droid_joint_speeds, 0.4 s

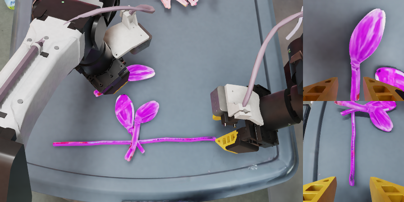R joints -5 124 86 -59 -44 -100, 383 -147 59, -3 71 -71, 100 4 0, 37. L joints -18 142 122 -58 8 32, 498 52 40, 16 -19 -97, -77 -64 0, 27. Camera 154 5 718, 39 -4 -92, -2 -100 4

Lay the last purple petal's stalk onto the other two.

[0.00, 0.00, 0.00, 0.00, 0.00, 0.00, 0.59, 0.01, 0.04, -0.04, 0.07, 0.01, 0.00, 0.71]
